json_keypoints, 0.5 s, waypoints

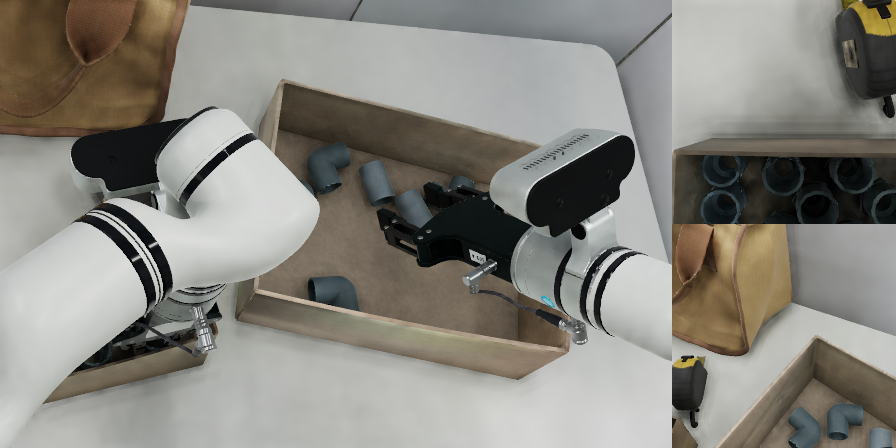R 409 -130 179, 60 28 -75, 45 -89 2, 46. L 344 76 55, 0 0 -100, 20 -98 0, 25. Camera 127 190 855, 35 -32 -88, -13 -95 29
{"right": {"points": [337.4, -163.6, 268.8, 394.1, -100.3, 177.9, 423.7, -158.7, 179.4]}, "left": {"points": [344.0, 75.5, 175.0, 348.8, 54.0, 55.0, 339.9, 97.6, 55.0]}}

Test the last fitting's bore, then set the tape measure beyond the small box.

{"right": {"points": [337.4, -163.8, 268.8, 394.0, -100.2, 177.9, 424.0, -159.3, 179.4]}, "left": {"points": [343.2, 74.3, 162.8, 345.4, 64.5, 42.8, 341.5, 84.1, 42.7]}}
